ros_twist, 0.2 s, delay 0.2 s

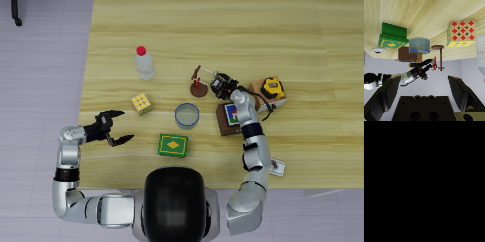R 463 -108 79, 73 46 -51, -68 54 -50, 40. L 263 180 131, 42 -80 -42, 89 46 0, 79. Camera -32 7 975, 35 0 -94, 4 -100 2

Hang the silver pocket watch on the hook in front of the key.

right_twist: {linear: {x: -0.063, y: 0.035, z: -0.001}, angular: {x: 0.01, y: 0.00, z: 0.02}}
right_gripper: {position: 0.029}
left_twist: {linear: {x: 0.000, y: 0.000, z: 0.000}, angular: {x: 0.00, y: 0.00, z: 0.00}}
left_gripper: {position: 0.080}
